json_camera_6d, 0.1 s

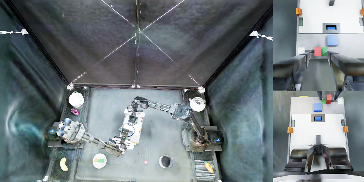R -27 239 1201, -14 81 57, -97 -22 7, 10. L -84 351 1144, 11 -7 99, 98 20 -9, 29. Camera 1251, 2 -45 -89
{"right": {"position": [-0.027, 0.239, 1.201], "rotation": [-0.186, 0.547, -0.816, -0.973, -0.220, 0.074], "gripper": 0.010}, "left": {"position": [-0.084, 0.351, 1.144], "rotation": [0.191, -0.977, -0.091, 0.976, 0.199, -0.091], "gripper": 0.029}}

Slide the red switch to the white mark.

{"right": {"position": [-0.027, 0.239, 1.201], "rotation": [-0.186, 0.547, -0.816, -0.972, -0.222, 0.073], "gripper": 0.000}, "left": {"position": [-0.088, 0.348, 1.142], "rotation": [0.190, -0.978, -0.089, 0.977, 0.197, -0.084], "gripper": 0.028}}
